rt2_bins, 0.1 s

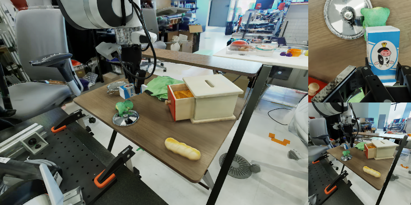R 550 81 75, -2 0 -100, 22 98 0, 38. Camera 232 -346 338, 59 61 -53, 69 -72 -5

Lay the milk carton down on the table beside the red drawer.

0 124 117 129 128 128 128 254
